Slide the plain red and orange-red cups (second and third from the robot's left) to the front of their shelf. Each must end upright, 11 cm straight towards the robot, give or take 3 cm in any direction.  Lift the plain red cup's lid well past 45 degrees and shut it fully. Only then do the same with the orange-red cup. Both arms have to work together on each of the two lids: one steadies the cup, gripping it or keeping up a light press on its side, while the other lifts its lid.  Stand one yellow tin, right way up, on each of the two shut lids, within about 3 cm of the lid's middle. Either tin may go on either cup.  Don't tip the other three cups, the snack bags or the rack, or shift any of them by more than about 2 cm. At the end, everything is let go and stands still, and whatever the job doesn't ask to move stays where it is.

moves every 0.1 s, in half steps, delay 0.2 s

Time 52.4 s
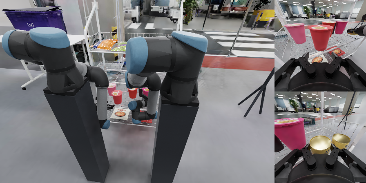C533 R541700508568537563568499427071 L439700498554541574581500441084

R471478511502490502490
R463478512502488502490
R463476512502488500490
R463478512502486500490
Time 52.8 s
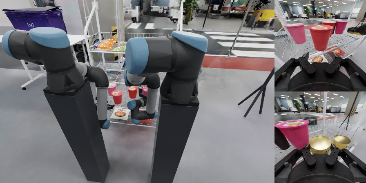C533 R537697508565537566572499430071 L439700498554541574581500441084

R463476512502486500490
R467480511504488501490
R467478511504488499490
R465480511502488500490
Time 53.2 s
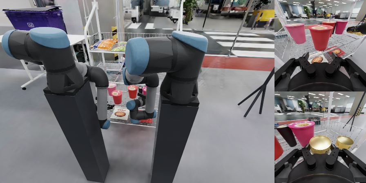C533 R532695508560537571577499436071 L439700498554541574581500441084

R463478510500486500490
R463478510502486502490
R463476510502486502490
R463478510502486500490
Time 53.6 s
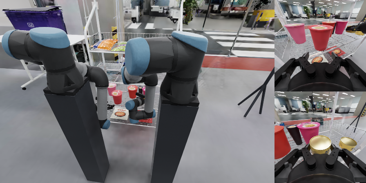C533 R527693509554537576581499442071 L439700498554541574581500441084

R467480511502488500490
R467480511504488499490
R465478511502488502490
R463476510502486500490
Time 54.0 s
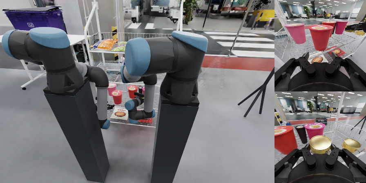C533 R522691509548537580586499449071 L439700498554541574581500441084

R463476510502486500490
R463476510502486500490
R461476510502486502490
R467478509502488502490
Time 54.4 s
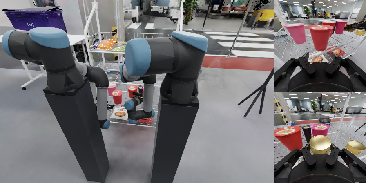C533 R516689510542536583590499456071 L439700498554541574581500441084

R467478509502488502490
R465478509502488500490
R461476510502486500490
R461476510502486500490
